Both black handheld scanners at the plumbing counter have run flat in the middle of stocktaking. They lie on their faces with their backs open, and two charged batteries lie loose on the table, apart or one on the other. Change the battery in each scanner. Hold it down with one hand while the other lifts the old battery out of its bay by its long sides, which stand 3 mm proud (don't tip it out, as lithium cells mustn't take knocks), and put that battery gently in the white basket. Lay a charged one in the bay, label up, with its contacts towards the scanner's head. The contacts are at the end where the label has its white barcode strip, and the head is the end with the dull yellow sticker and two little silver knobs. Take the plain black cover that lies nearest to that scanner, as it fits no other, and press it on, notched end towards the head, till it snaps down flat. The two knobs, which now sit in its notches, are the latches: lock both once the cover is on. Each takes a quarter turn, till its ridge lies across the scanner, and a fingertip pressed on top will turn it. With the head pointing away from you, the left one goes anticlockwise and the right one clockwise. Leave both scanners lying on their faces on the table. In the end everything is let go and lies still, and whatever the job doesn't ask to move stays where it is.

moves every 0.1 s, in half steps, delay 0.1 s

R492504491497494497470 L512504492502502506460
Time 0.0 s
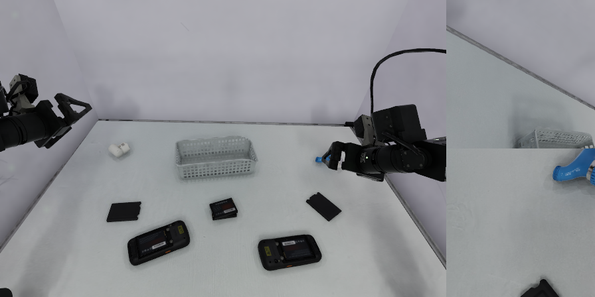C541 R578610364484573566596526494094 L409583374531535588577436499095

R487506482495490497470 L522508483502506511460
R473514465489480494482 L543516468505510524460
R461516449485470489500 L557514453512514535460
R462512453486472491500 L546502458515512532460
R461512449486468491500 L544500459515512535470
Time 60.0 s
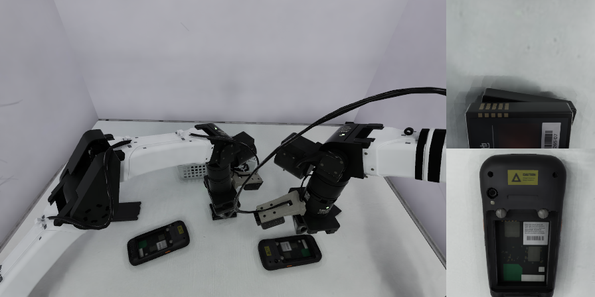C541 R544623319493600498483501599000 L501642349507600503534501406070

L500496500
L501496502
L501496502
L501496502
hold
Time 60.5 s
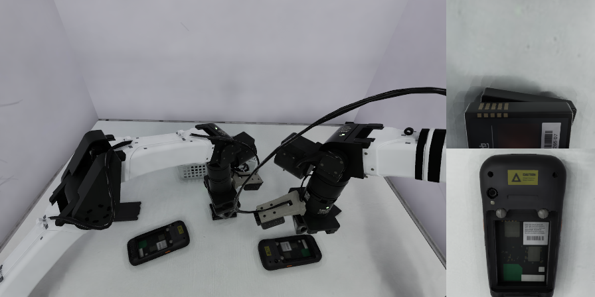C541 R544623319493600498483501599000 L501642349507600503534501406070

hold
hold
L500498500500500500469
L500500500500500500469
L500498500500500500480
L500498500502500499490
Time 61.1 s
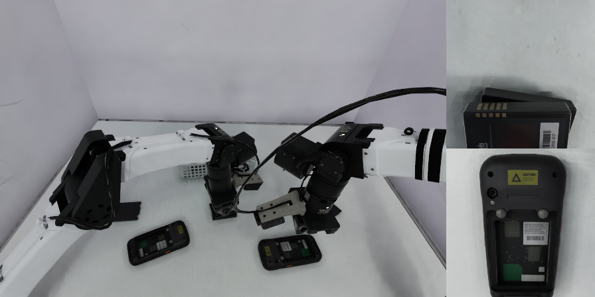C541 R544623319493600498483501599000 L501642349507600503534501406050

L500498500502500499490
L500500500500500500490
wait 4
L503482503502500496490
L505466503505500493490
L496444498509498489490
L486422493514498485490
L460422479514496485490
L449426475517496486490
L457442481517496486490
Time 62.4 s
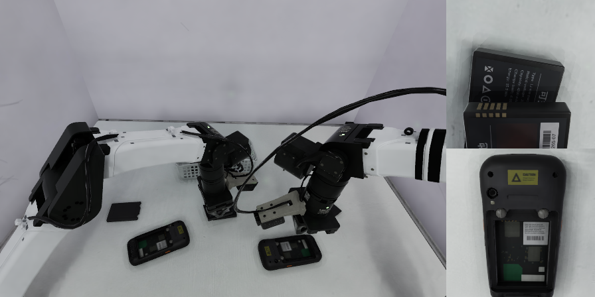C541 R544623319493600498483501599000 L495638345507600504535501406050

L455460481515496487490
L452476481514496488490
L438482474513496491490
L434476475513494491490
L436468481516494488490
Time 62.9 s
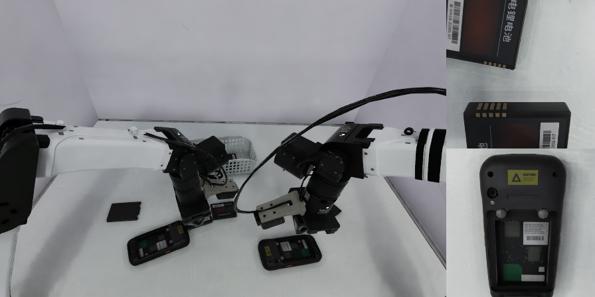C541 R544623319493600498483501599000 L482636336508599507536503407050

L435470483516492488490
L432476482515492490490
L430480481515492493490
L435484483515492493490
L452484491512494492490
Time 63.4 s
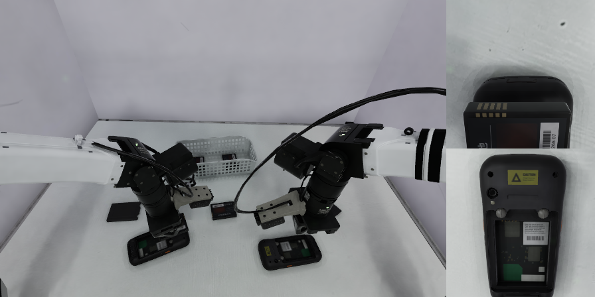C541 R544623319493600498483501599000 L467633328510599512538507408050

L464492495510494494490
L472498498510494494490
L470508496509496495490
L472506495507496496490
L480500501509496495490
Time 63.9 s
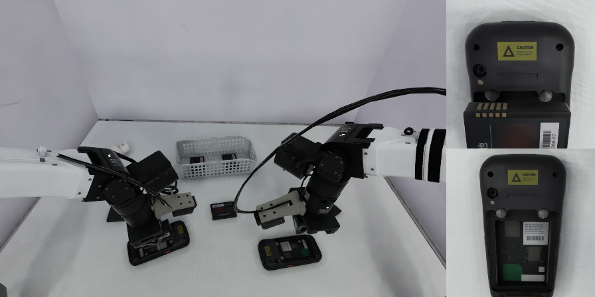C541 R544623319493600498483501599000 L459634323510598514539509409050

L489496509508496493490
L494500511508496493490
L498504510506496495490
L498510507506498495490
L497512505505498496490
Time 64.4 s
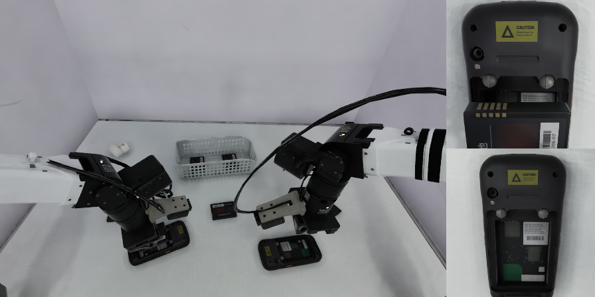C541 R544623319493600498483501599000 L457635322511598515540510409050

L500510506505498496490
L501504507505498496490
L504500510506498495490
L502498509505498496490
L501498507505498496490
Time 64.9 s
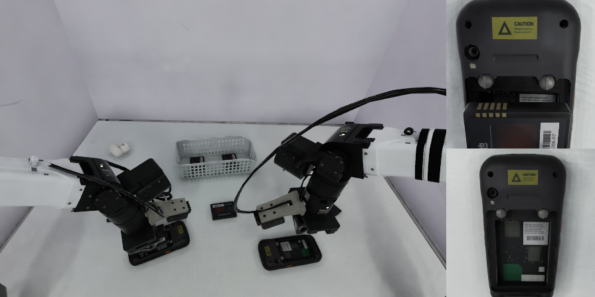C541 R544623319493600498483501599000 L457637322512598516540510409050

L501498507
L500496506
L500496506
L498496504
hold
